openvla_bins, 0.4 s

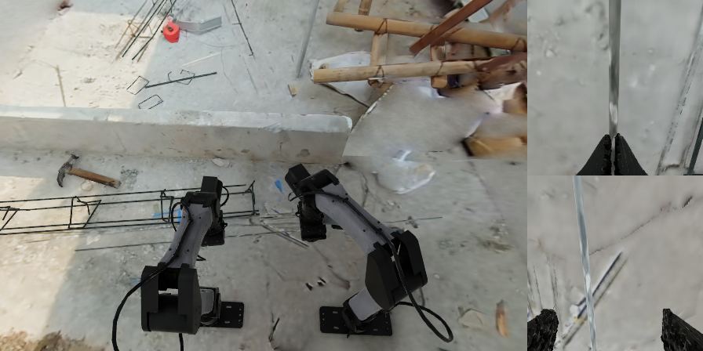R 139 161 910, 7 55 83, 5 83 -55, 66. L -147 190 939, 1 50 87, -8 -86 50, 5. Camera 968, -1 -54 -84

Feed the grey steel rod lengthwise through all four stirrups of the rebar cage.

128 137 141 127 125 131 178 152 125 130 127 131 133 0
